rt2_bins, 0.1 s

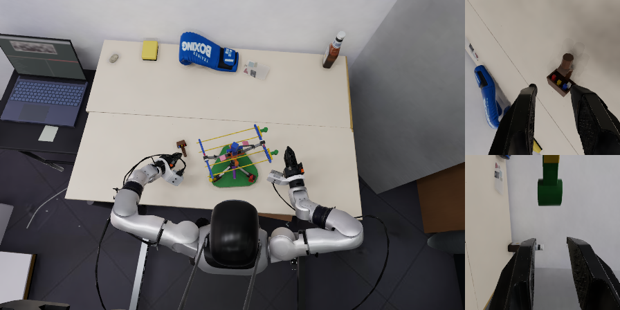R 317 -170 220, 97 23 -4, 4 1 100, 26. L 317 237 80, 61 -40 -69, -42 57 -70, 28. Camera -13 14 1079, 33 1 -94, 6 -100 1

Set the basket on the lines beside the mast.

0 128 128 128 128 128 128 171 129 128 125 128 127 127 169
